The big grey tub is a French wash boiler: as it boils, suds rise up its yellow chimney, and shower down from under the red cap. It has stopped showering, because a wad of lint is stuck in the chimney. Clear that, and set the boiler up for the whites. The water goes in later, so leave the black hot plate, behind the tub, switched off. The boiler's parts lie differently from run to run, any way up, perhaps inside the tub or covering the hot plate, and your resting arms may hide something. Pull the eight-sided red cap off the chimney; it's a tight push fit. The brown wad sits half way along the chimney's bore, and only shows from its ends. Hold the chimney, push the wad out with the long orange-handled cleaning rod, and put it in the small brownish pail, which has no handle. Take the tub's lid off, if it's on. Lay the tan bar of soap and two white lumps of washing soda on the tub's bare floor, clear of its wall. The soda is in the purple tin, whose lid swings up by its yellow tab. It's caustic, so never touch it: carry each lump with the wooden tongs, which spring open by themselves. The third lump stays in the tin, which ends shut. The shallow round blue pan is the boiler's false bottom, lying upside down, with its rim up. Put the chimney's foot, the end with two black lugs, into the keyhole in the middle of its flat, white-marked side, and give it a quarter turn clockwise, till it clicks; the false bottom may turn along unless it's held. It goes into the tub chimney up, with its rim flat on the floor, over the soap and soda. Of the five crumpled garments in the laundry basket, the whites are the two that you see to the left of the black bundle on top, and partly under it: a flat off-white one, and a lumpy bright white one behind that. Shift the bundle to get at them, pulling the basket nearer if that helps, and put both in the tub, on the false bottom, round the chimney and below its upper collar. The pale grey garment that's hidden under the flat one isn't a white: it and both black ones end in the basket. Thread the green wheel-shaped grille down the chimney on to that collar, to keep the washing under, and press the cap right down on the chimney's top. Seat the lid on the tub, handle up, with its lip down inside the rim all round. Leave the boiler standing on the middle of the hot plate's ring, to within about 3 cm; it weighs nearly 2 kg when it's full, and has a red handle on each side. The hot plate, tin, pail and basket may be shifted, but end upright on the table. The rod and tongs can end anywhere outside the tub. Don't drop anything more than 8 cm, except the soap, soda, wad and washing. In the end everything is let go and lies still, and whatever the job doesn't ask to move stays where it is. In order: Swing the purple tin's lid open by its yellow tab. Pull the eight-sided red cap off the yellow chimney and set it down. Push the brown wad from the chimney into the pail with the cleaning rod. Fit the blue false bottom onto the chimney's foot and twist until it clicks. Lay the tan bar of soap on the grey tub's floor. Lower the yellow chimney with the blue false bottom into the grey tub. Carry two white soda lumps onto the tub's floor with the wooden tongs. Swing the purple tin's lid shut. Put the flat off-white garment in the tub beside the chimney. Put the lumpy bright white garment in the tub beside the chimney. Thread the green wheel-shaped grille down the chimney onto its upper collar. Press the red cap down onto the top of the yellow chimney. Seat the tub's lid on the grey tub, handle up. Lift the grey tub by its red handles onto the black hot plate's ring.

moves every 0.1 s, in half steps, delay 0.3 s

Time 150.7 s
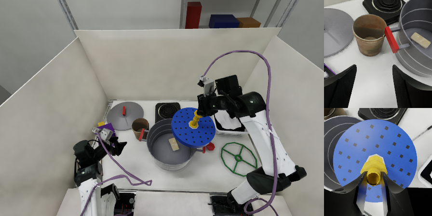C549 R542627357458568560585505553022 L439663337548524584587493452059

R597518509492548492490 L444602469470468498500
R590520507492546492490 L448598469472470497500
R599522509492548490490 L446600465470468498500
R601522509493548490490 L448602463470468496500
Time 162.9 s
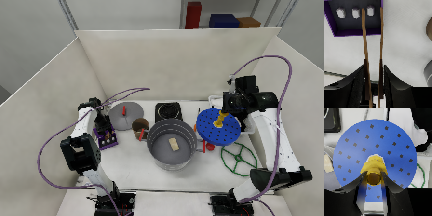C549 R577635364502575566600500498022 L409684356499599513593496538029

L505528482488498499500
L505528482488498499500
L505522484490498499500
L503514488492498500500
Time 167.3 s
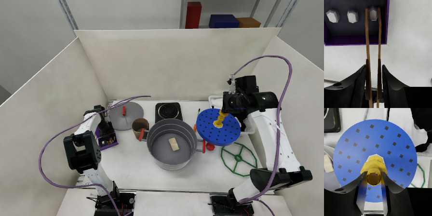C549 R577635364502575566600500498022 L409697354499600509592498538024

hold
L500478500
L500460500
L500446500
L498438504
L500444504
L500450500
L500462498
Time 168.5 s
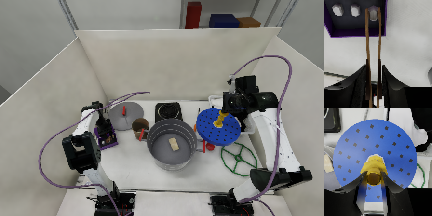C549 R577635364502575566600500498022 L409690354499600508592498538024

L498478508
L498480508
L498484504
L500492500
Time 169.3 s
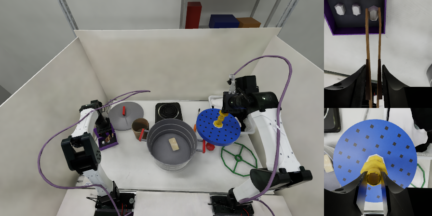C549 R577635364502575566600500498022 L409687354499600509592498538024

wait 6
L523482487500496498500
L547460474502492496500
L578430460506490496500
L604410451510488493500
L621406446512490493500
L623412444509488490500
L626422450509490488500
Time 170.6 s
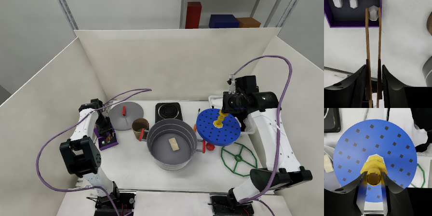C549 R577635364502575566600500498022 L414680352498599513592496540023

L624424456511492485500
L615430468511494485500
L601436477513496485500
L589444481511494485500
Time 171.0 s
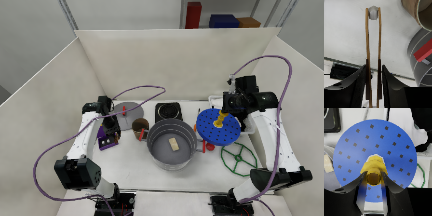C549 R577635364502575566600500498022 L433665344501598521592491539023

L566464489507494488500
L570466488505496488500
L575468488505498488500
L589462487507500486500
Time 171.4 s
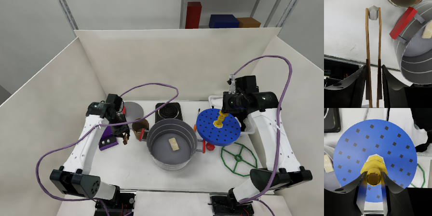C549 R577635364502575566600500498022 L448656339506596527592484536023

L576470490505500488500
L574480492501498488500
L580488492499496488500
L594492491497498488500
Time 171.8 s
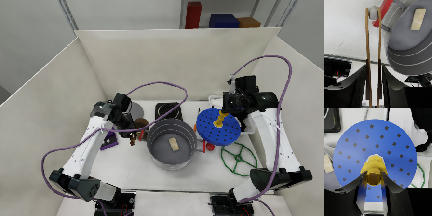C549 R577635364502575566600500498022 L459651337511595530592479533023

L582498496495500490500
L578514502492494494500
L578528502488492497500
L590536499486492497500
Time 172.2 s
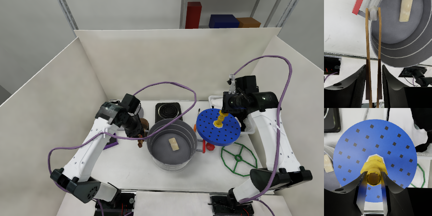C549 R577635364502575566600500498022 L470648333517594530592474530023

L578530500488494499500
L572538504488490501500
L568548507488486503500
L574562504486486505500
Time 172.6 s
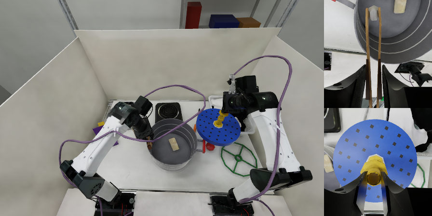C549 R577635364502575566600500498022 L481652331518596523592475531023

L566554505488488505500
L556568505486486509500
L548578502485484511500
L548592498483484515500
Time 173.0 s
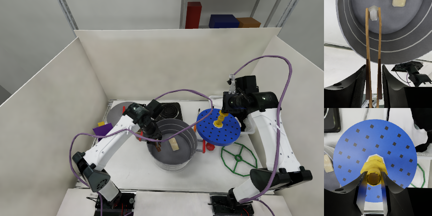C549 R577635364502575566600500498022 L490658329515598516591480536023

L538582496485488513500
L530590496487488515500
L524594497487486515500
L520592495489488515500
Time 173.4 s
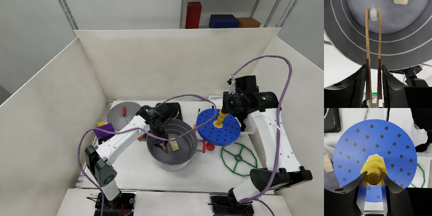C549 R577635364502575566600500498022 L496666328510599509590487541023

L518594495491490512500
L514588497493492510500
L510578499496494508500
L510564501498494506500
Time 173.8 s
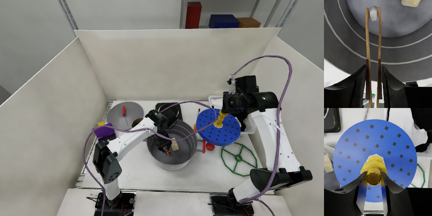C549 R577635364502575566600500498022 L499677327504600503589495546023

L510560501498496506500
L508554500
L506554500498498506500
L502554498498498506500
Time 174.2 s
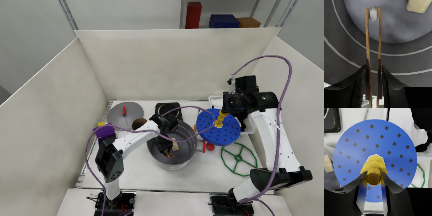C549 R577635364502575566600500498022 L500684327503600501588497548023

L502548496498498506500
L502546496498498506500
L502544498498498506500
L502546496496498506500
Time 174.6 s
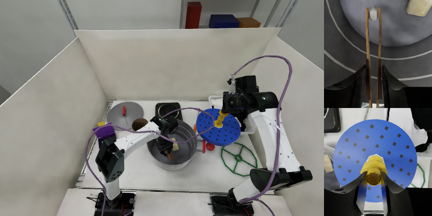C549 R577635364502575566600500498022 L500688327503600502587496548023

L500542496496500506500
L500538494496500508500
L500534494496500508514
L498532494496500508500
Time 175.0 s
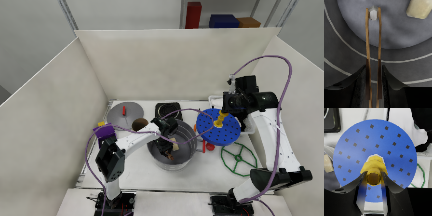C549 R577635364502575566600500498022 L500690327504600502587496548023

L498532494496500508500
L498530494496500508489
L498528492496498506488
L498518494498498504490
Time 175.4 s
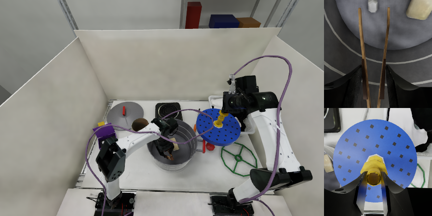C549 R577635364502575566600500498022 L501691327504600502587496548037

L498506498
hold
hold
hold
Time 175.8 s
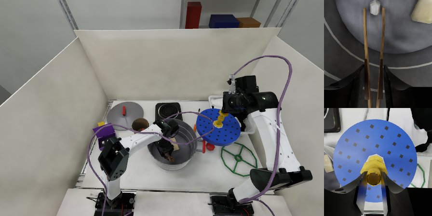C549 R577635364502575566600500498022 L500695326501600501587499548028

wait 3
L500468500
L500440500
L498400500
L500370504504502496500
L482354505513508489500
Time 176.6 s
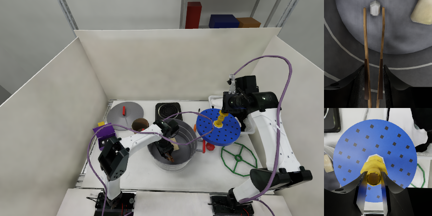C549 R577635364502575566600500498022 L500695326500600501587499549028

L460350504519514487500
L430350504525518485500
L415342512533520482500
L393360521535520484500
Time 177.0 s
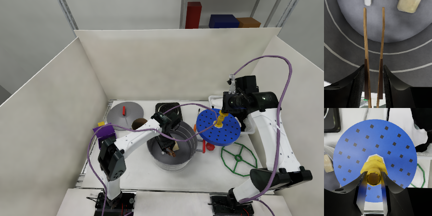C549 R578635364502575566600500498022 L502680328504600505588494548028

L381378524535520488500
L385416526528520497500
L395444525522518501500
L407462525518518503500
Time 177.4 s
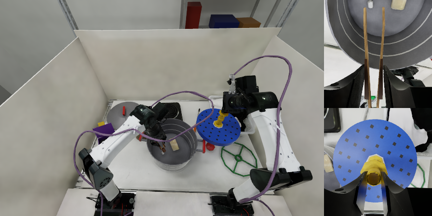C549 R578635364502575566600500498022 L490659330513597518589480541028

L437474517514516501500
L437486515510514501500
L435498515506512502500
L421508522502510504500
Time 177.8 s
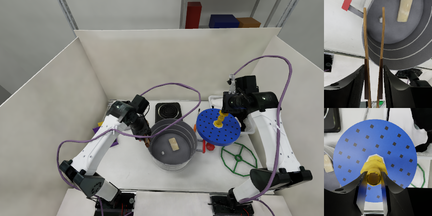C549 R578635364502575566600500498022 L473652335513595527590477537028

L439504521504508502500
L445508521504510500500
L445514519502510500500
L433522525502508500500
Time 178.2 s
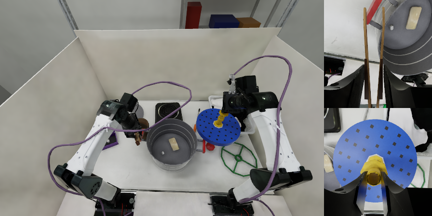C549 R578635364502575566600500498022 L461653338510596527591480537028

L445512525504506500500
L447516525504508500500
L447522525502508498500
L433534527498506500500
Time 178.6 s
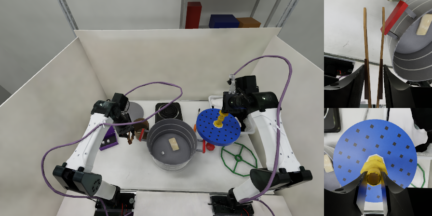C549 R578635364502575566600500498022 L451657340507597524591484539028

L447528525
L449532527498508500500
L447536525498508498500
L431544526496506498500
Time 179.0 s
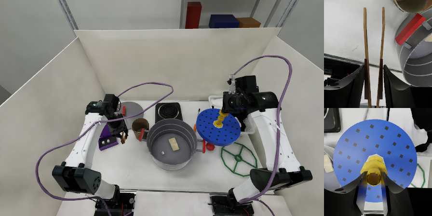C549 R578635364502575566600500498022 L441660342505597522590486541028

L443536523
L445536523498508500500
L445536521500510500500
L429542522498508500500
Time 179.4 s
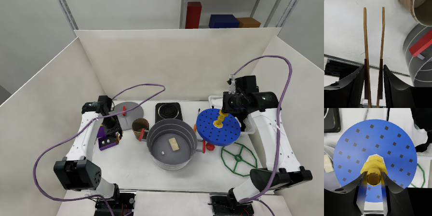C549 R578635364502575566600500498022 L431666343503598518590489543028

L441534519
L439534519498506502500
L439536519498508504500
L425540518496508506500
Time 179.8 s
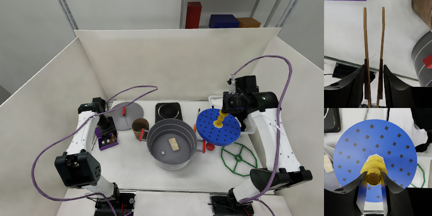C549 R578635364502575566600500498022 L422671345501599515590492544028

L437534515498506504500
L439532515498508506500
L449526517500510508500
L449526517500510508500
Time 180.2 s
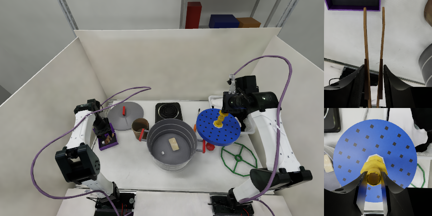C549 R578635364502575566600500498022 L413677346500599511590495544028

L455522516500508506500
L465524514502506506500
L477524513502506504500
L483524511504506504500
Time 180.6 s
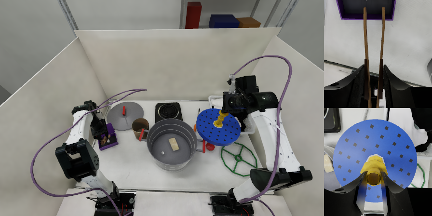C549 R578635364502575566600500498022 L406681347498600509590498543028

L484524509
L484520509
L486518509
L486518509
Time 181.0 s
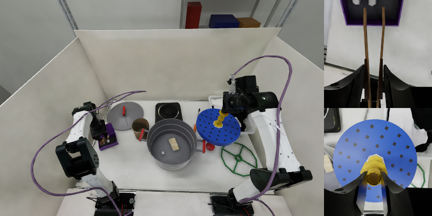C549 R578635364502575566600500498022 L404684348496599509591500541028

L488522507
L490516508
L488512509
L490506508
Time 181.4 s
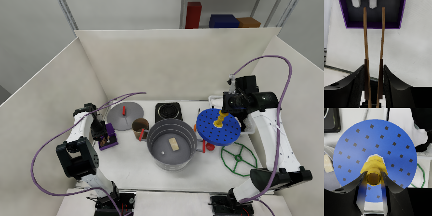C549 R578635364502575566600500498022 L403686348495599509591500541028

L490506507
L490506505
L490506505
L492506504
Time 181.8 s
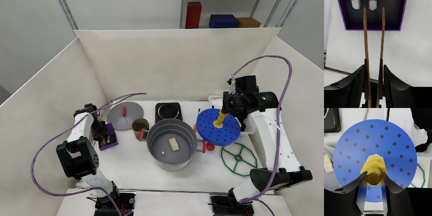C549 R578635364502575566600500498022 L403687348495599510591500541028

L496504502
hold
hold
hold
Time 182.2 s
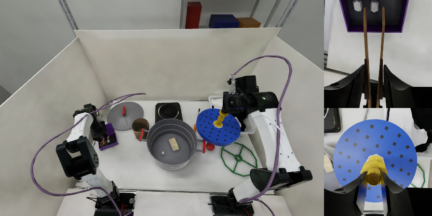C549 R578635364502575566600500498022 L402688349495599510592501540028

L500510500
L496520498
L496528498
L496530500
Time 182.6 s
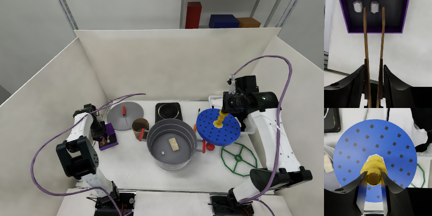C549 R578635364502575566600500498022 L402688349495599511592501540028

L496520506
L498518508
L498516508
L500518504
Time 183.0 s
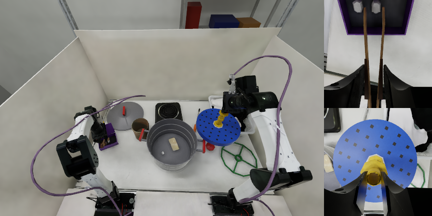C549 R578635364502575566600500498022 L401692348495599509592501540028

L500514502
L500514504
L498514504
L500516504
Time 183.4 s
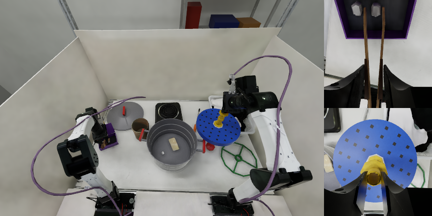C549 R578635364502575566600500498022 L401695348495599510592501540028

L500512502
L500506504
hold
hold
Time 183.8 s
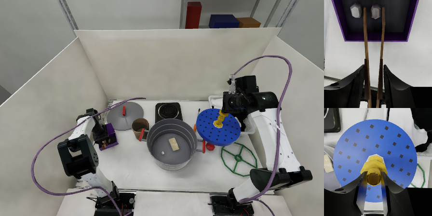C549 R578635364502575566600500498022 L401697348495599510592501540028

hold
hold
L500500502500498500489
L500498502500498500489
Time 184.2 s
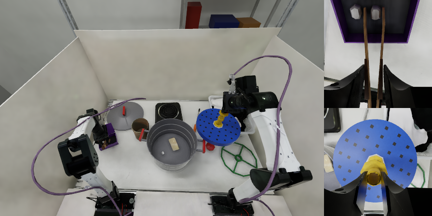C549 R578635364502575566600500498022 L401698348495599510592501540028

L500498502500498500491
L500498502500498500494
L500498502500498500494
L500498502500498500494
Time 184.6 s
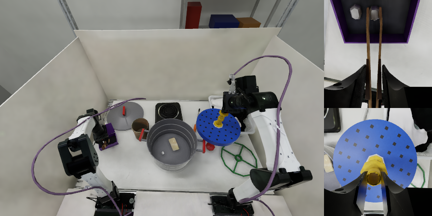C549 R578635364502575566600500498022 L401698348495599510592501540023

L500498502500498500504
hold
L500478502
L500460500
L500448502
L500440502
L502448496
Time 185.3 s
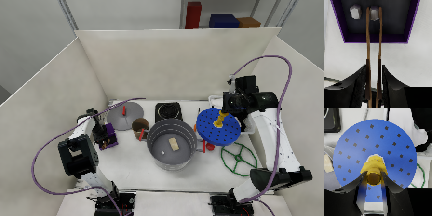C549 R578635364502575566600500498022 L401697348495599510592501540023

L504454494
L504466492
L502472494
L502480496
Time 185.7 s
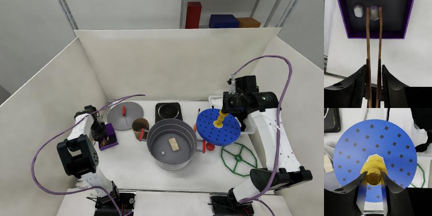C549 R578635364502575566600500498022 L401692350495599510591501540023

L502482498
L500482500
L500482500
L500482502
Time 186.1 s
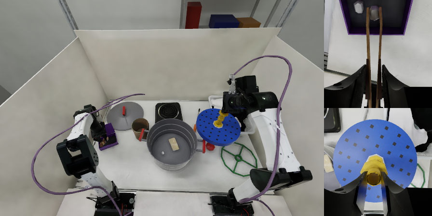C549 R578635364502575566600500498022 L401690349495599509591501541023

L500484502
L500486500
L500490500
L500490500
L500494500
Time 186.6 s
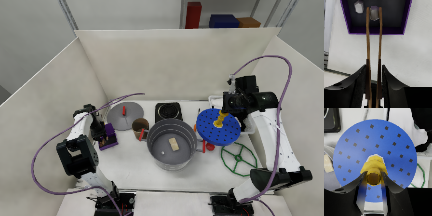C549 R578635364502575566600500498022 L401689349495599509591501541023

hold
hold
hold
hold
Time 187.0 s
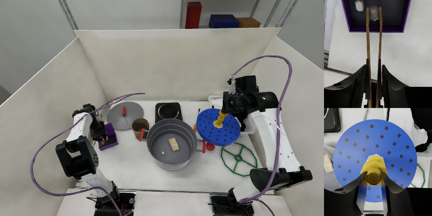C549 R578635364502575566600500498022 L401688348495599510591501541023

L524480497500512500500
L548458494502524502500
L573432486504538504500
L591414481506550506500
L591414475506554508500
L584422468504556508500
L576436466504554508500
